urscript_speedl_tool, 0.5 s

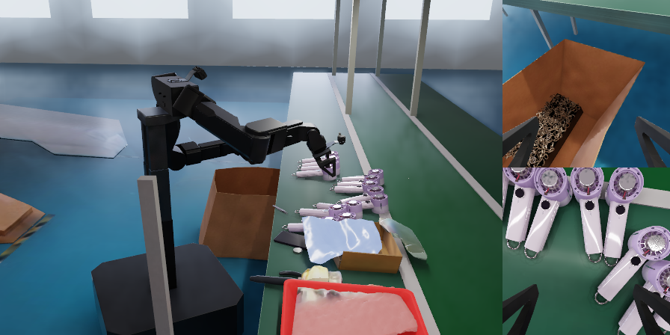R 305 633 1714, 47 88 3, 6 0 -100, 99. L 31 823 2407, 73 53 43, 44 12 -89, 99. Base. Camera 784, 0 34 94, 100 0 0

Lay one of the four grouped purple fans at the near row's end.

speedl(in_tool([0.015, 0.067, 0.030, -0.07, -0.23, 0.14]), a=5) # right
rq_move(56) # right
speedl(in_tool([0.000, 0.000, 0.000, 0.00, 0.00, 0.00]), a=5) # left
rq_move(2) # left
set_base([0.000, 0.000, 0.000])
